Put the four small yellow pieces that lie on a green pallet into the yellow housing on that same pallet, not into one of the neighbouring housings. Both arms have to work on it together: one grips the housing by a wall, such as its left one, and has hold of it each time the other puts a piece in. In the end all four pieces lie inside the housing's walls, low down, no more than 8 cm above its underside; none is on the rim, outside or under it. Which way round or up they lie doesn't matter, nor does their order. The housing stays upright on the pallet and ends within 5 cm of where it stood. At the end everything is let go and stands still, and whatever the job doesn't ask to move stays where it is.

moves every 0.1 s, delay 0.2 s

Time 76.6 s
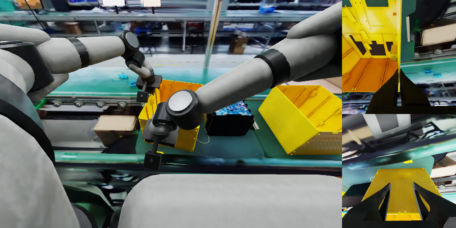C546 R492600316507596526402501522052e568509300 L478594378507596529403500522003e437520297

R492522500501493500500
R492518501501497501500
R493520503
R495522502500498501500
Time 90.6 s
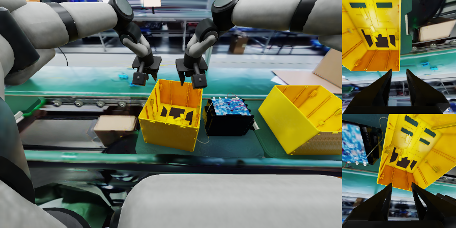C546 R516571365497597522402501481046e575504298 L478574378507595529403501523035e439510295

R499500499 L498501500
hold
hold
hold
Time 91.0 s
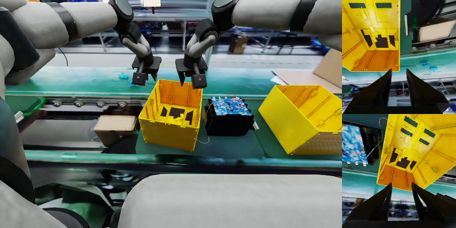C546 R516571365497598522402501481046e575504298 L478574378507596529403500522035e439510295

hold
hold
hold
hold
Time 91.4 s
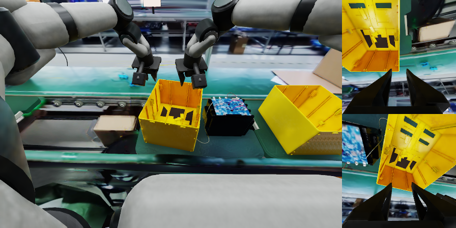C546 R515571365497598521402501481046e575504298 L478574378507596529403500522035e439510295

hold
hold
hold
hold
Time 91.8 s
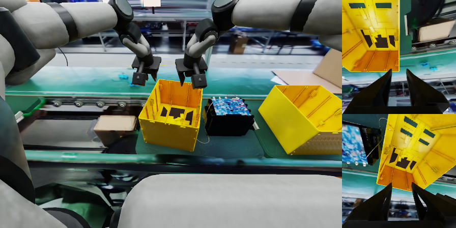C546 R515571365497598521402501481046e575504298 L478574378507596529403500522035e439510295

hold
hold
hold
hold
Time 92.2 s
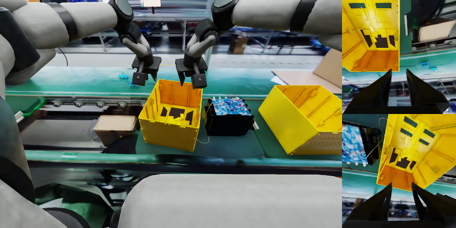C546 R515571365497598521402501481046e575504298 L478574378507596529403500522035e439510295

done
